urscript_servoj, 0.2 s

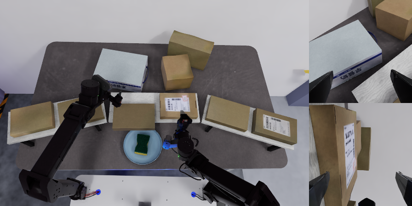R joints 46 66 24 30 43 -82, 315 -157 187, 98 3 -18, 18 0 98, 91. L joints -17 86 76 -24 8 19, 429 155 250, 75 -36 -56, -54 -82 -19, 79. Camera -13 0 1041, 42 -4 -91, 0 -100 4
servoj([0.8031, 1.1568, 0.4262, 0.5242, 0.7572, -1.4388]) # right
rq_move(1) # right
servoj([-0.2916, 1.4985, 1.3299, -0.4158, 0.1334, 0.3258]) # left
rq_move(35) # left

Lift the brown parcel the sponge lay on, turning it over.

servoj([1.0173, 1.0816, 0.3739, 0.4438, 0.8942, -1.3639]) # right
rq_move(38) # right
servoj([-0.1290, 1.3230, 1.1437, -0.1716, 0.4271, 0.8052]) # left
rq_move(38) # left
